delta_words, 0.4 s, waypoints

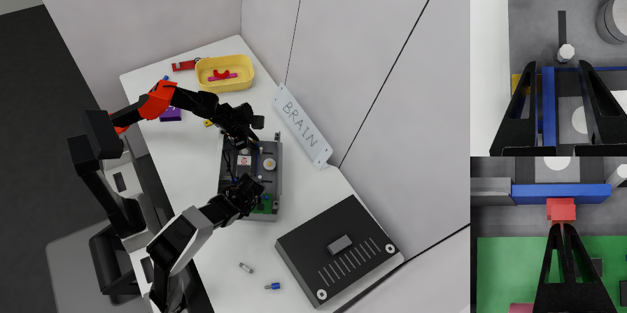R 24 1043 485, 4 71 70, 100 0 -7, 0. L 68 1054 674, 66 75 -6, -8 -1 -100, 30. Camera 1157, 0 86 51, 100 0 0

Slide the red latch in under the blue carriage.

R tipaway 0 L left 3 up 13 away 24 tipright 1 open 1
